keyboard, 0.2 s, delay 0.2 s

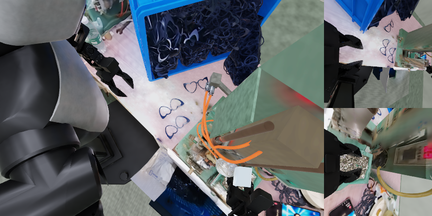R 329 779 -66, 36 71 61, 86 -1 -51, 44. L -157 759 298, 51 79 -34, -56 0 -83, 44. Camera 858, 0 96 27, 100 0 0

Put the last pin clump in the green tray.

R> a16 r24 s19 e1 j1 x1 L> x1
